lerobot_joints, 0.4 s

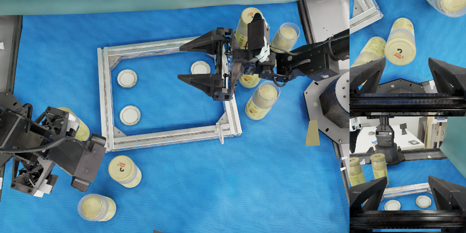R joints -8 -4 59 0 -55 1, 59 -49 214, 14 99 0, 99 -14 -1, 62. L joints -26 -14 26 0 77 -5, -125 215 186, 0 1 -100, -94 35 0, 62. Camera -255 -12 784, 32 -1 -95, -6 -100 -1
{"right_j1.pos": -8.0, "right_j2.pos": -3.9, "right_j3.pos": 58.8, "right_j4.pos": -0.1, "right_j5.pos": -54.8, "right_j6.pos": 1.0, "right_grip.pos": 98, "left_j1.pos": -25.9, "left_j2.pos": -13.5, "left_j3.pos": 25.9, "left_j4.pos": -0.1, "left_j5.pos": 77.3, "left_j6.pos": -5.1, "left_grip.pos": 98}

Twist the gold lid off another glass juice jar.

{"right_j1.pos": -8.0, "right_j2.pos": -3.9, "right_j3.pos": 58.8, "right_j4.pos": -0.1, "right_j5.pos": -54.8, "right_j6.pos": 1.0, "right_grip.pos": 100, "left_j1.pos": -23.1, "left_j2.pos": -15.2, "left_j3.pos": 28.2, "left_j4.pos": -0.6, "left_j5.pos": 76.3, "left_j6.pos": 1.0, "left_grip.pos": 100}
